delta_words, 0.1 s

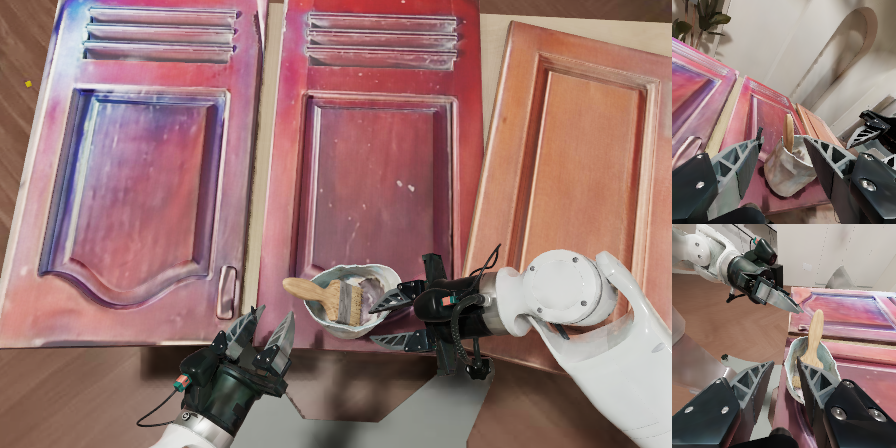R 62 807 112, -78 62 -7, -9 0 100, 28. L -83 828 121, 46 25 85, 79 -56 -26, 48. Camera 1001, 0 96 29, 100 0 0

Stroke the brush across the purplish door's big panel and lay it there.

R up 1 away 2 tipaway 0 close 1 L down 1 near 1 tipaway 0 close 1
